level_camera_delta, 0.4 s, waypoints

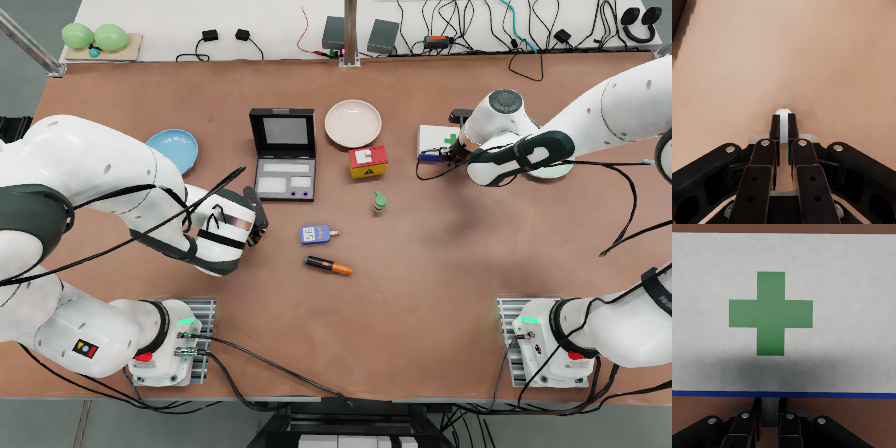R 364 914 527, 1 99 14, 99 0 -10, 15. L -266 919 296, 24 97 11, 40 0 -92, 9. Camera 940, -3 95 32, 100 3 0

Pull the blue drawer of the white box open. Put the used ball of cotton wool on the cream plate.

R501500498500500500485 L501501500500500500492
